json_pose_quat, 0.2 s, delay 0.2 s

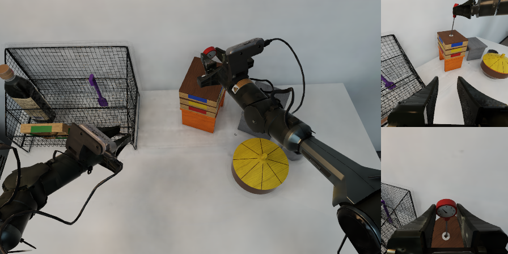R 513 -63 304, 90 41 -14, 41 -91 0, 35. L 329 162 246, 68 -61 -41, -67 -74 -1, 30. Camera 25 15 792, 50 -3 -87, -5 -100 0
{"right": {"position": [0.513, -0.063, 0.304], "rotation": [0.137, -0.738, -0.158, -0.642], "gripper": 0.035}, "left": {"position": [0.329, 0.162, 0.246], "rotation": [0.192, 0.781, -0.305, 0.509], "gripper": 0.030}}

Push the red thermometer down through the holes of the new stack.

{"right": {"position": [0.514, -0.061, 0.287], "rotation": [0.138, -0.748, -0.163, -0.629], "gripper": 0.000}}
